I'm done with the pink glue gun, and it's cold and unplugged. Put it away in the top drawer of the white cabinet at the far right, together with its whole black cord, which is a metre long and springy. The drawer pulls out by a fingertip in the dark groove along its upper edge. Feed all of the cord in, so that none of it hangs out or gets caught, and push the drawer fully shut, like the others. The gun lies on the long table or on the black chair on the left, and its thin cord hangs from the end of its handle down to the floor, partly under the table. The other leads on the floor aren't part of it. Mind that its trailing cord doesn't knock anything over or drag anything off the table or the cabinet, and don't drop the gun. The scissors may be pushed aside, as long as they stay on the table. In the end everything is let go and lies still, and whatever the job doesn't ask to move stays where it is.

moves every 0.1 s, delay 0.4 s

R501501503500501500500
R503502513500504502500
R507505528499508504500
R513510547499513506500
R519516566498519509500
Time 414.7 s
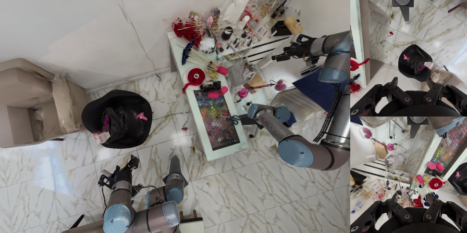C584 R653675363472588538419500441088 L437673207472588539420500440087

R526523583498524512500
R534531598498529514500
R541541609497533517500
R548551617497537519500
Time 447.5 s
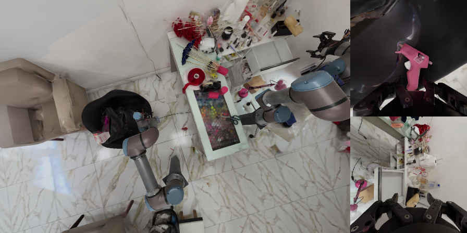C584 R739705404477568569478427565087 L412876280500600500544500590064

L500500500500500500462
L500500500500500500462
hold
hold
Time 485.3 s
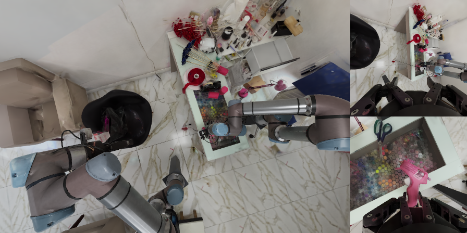C584 R565752249493600500487500401038 L450647233556582514579442520088

R487414498506482521490
R490430498505485517490
R490426498506485518490
R491422498507484519490
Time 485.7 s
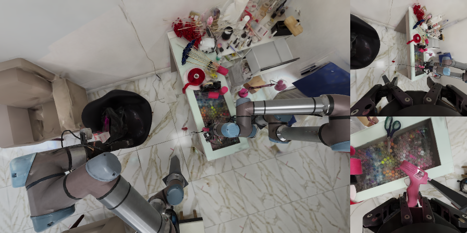C584 R562734249479598501501501400038 L450647233556582514579442520088

R490413498508483521490
R492429499507486517490
R493425499508485518490
R493421499509485519490
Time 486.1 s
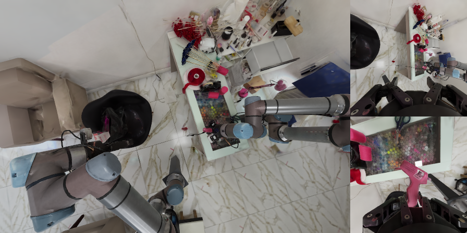C584 R560717248465594501514506401038 L450647233556582514579442520088

R493413499511484521490
R495429499509487517490
R496425499510487518490
R497421499511487519490
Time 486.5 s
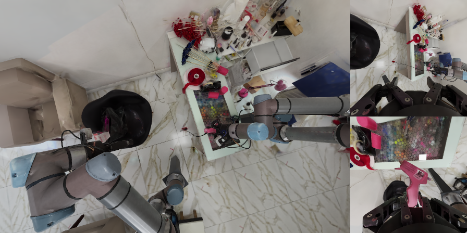C584 R558699248451587501525515404038 L450647233556582514579442520088

R497412499513486521490
R498429500511489517490
R499424500512489518490
R500421500513489519490
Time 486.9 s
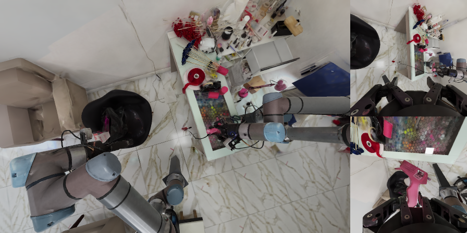C584 R556681248438578501533527409038 L450647233556582514579442520088

R501412500515488521490
R502428500513490517490
R503424500514491518490
R504421501515491519490
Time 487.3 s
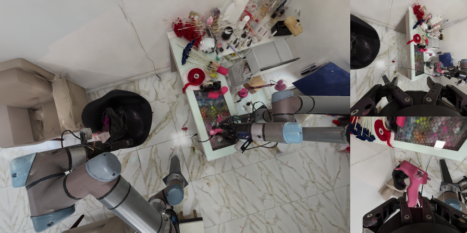C584 R556661248425566501536543417038 L450647233556582514579442520088

R505412501517491521490
R505429501514493517490
R506424501515493518490
R508420501516493519490
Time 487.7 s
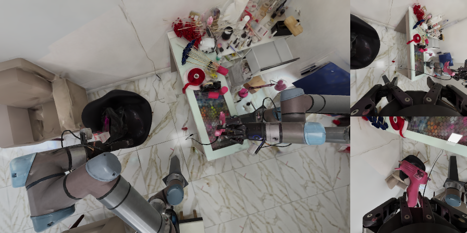C584 R556646248417556501536555425038 L450647233556582514579442520088

R509412502518493520490
R508428502515495517490
R510424502516496518490
R511421502517496519490
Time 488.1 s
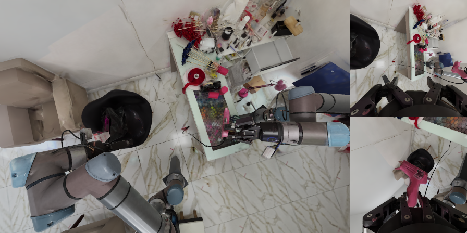C584 R557625248409540502530571436038 L450647233556582514579442520088

R513412503519497520490
R512428502515497516490
R513424503516498517490
R514421504517499518490
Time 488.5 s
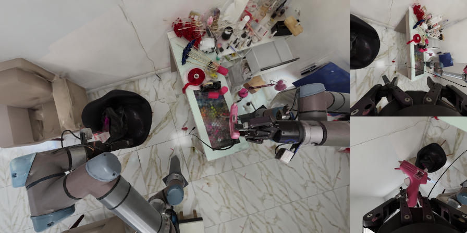C584 R558610248404528502522581446038 L450647233556582514579442520088

R515413504520499520490
R513430503516500517490
R515426503517501518490
R516422503518501518490
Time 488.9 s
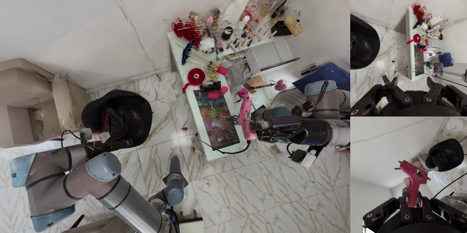C584 R561591249401513503511590458038 L450647233556582514579442520088

R518413504520503520490
R515430504516502516490
R517425504517503517490
R519422504518504518490
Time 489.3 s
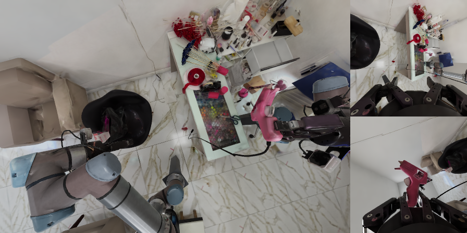C584 R564571250400496503495596473038 L450647233556582514579442520088

R521414504520505520490
R517430503516505516490
R518426503516506517490
R519423503517507518490
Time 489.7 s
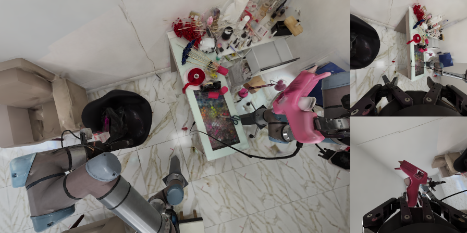C584 R568555250402483504482597486038 L450647233556582514579442520088

R518414504518508520490
R517407503520509522490
R513427503516508517490
R511425502516509518490
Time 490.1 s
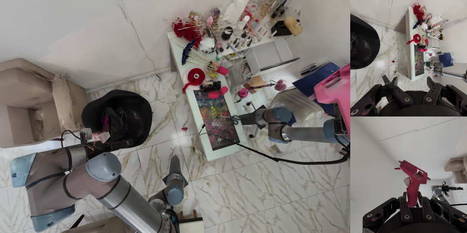C584 R571537251405468504468595500038 L450647233556582514579442520088

R511423502516509518490
R511414502517511520490
R513407502518513521490
R511428501514510517490
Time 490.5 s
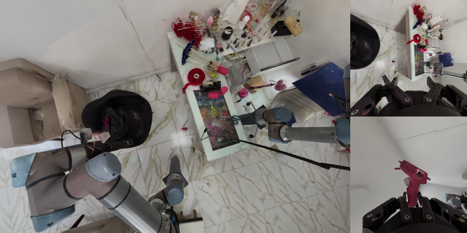C584 R575518252412452505453587516037 L450647233556582514579442520088

R509451501510507512490
R506473501506504507490
R504486501503502504490
R503493500
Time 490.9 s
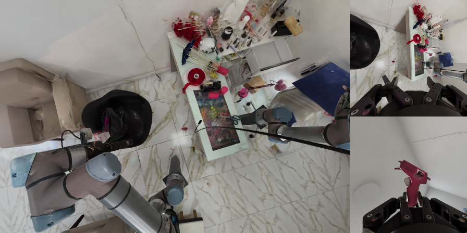C584 R577495252423437504441574534037 L450647233556582514579442520088

R502496500
R502498500
hold
hold
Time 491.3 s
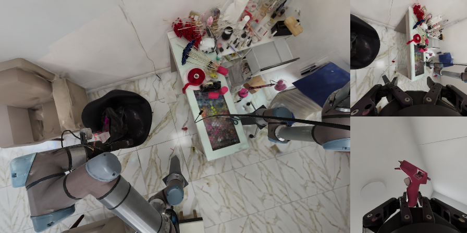C584 R578491253426433504439570538037 L450647233556582514579442520088

hold
hold
hold
hold
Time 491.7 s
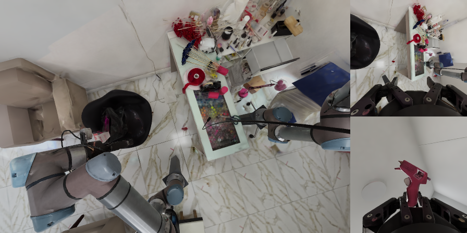C584 R578490253426433504439569538037 L450647233556582514579442520088

hold
hold
hold
hold
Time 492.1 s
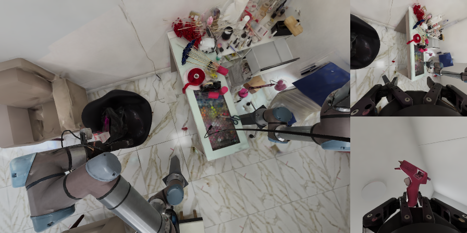C584 R578490253426433504439569538037 L450647233556582514579442520088

hold
hold
hold
hold
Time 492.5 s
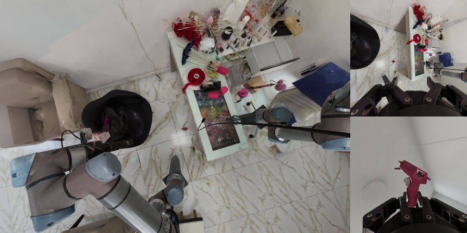C584 R578490253426433504439569538037 L450647233556582514579442520088

hold
hold
hold
hold
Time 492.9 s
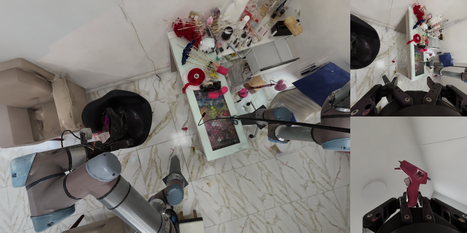C584 R578490253426433504439569538037 L450647233556582514579442520088

hold
hold
hold
hold
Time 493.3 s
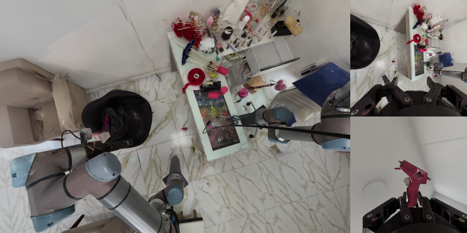C584 R578490253426433504439569538037 L450647233556582514579442520088

hold
hold
hold
hold
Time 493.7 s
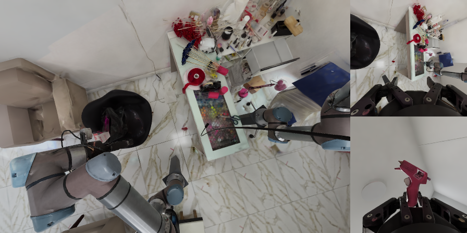C584 R578490253426433504439569538037 L450647233556582514579442520088

hold
hold
hold
hold
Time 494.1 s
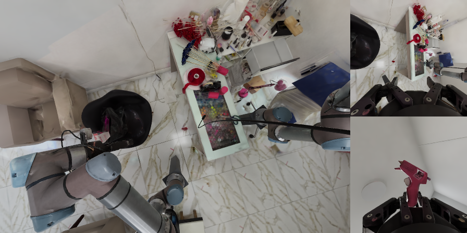C584 R578490253426433504439569538037 L450647233556582514579442520088

hold
hold
hold
hold
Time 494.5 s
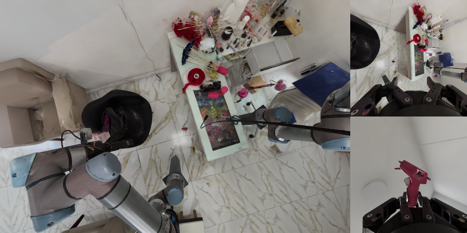C584 R578490253426433504439569538037 L450647233556582514579442520088

hold
hold
hold
hold
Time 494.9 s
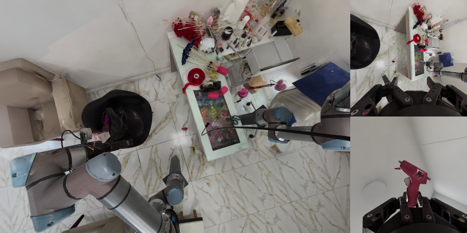C584 R578490253426433504439569538037 L450647233556582514579442520088

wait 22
R499500503500501499490
R496501511502505499490
R491502524504510497490
R486504541507516496490
R482506560510523494490
R478508580513529491490
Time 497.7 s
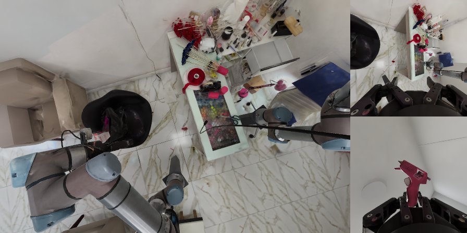C584 R578490253426433504440570539037 L450647233556582514579442520088

R478511599515536488490
R480513618517541485490
R487515636519547482490
R492512610515537486490
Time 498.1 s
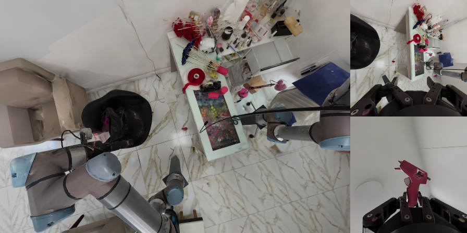C584 R574491266424436512451568553037 L450647233556582514579442520088

R500514622516540483490
R511515634516544480490
R511513609513535483490
R523515627514541479490
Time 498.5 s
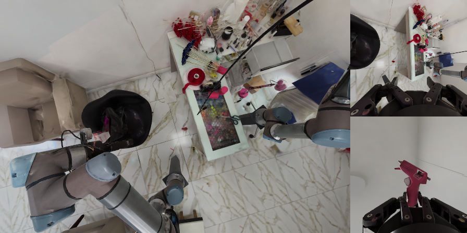C584 R569494294424442530481563575037 L450647233556582514579442520088

R539518643514545475490
R535515617511537479490
R552518633512543475490
R542513598508531481490
